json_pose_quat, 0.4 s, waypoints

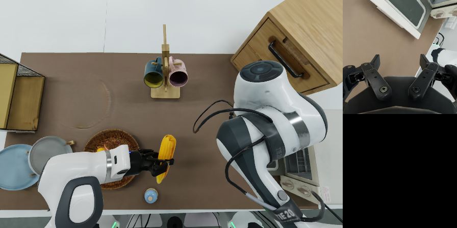R 473 -268 219, -40 -33 -86, -73 -45 51, 78. L 409 25 213, 1 -82 -58, -38 -54 75, 48. Camera 486 14 758, 16 -1 -99, -1 -100 1
{"right": {"position": [0.473, -0.268, 0.219], "rotation": [0.249, 0.847, -0.459, -0.101], "gripper": 0.078}, "left": {"position": [0.409, 0.025, 0.213], "rotation": [0.449, 0.873, -0.168, 0.093], "gripper": 0.048}}

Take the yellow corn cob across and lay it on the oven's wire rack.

{"right": {"position": [0.485, -0.187, 0.283], "rotation": [0.147, 0.733, -0.641, -0.174]}, "left": {"position": [0.432, -0.087, 0.190], "rotation": [0.528, 0.747, -0.303, 0.268], "gripper": 0.007}}
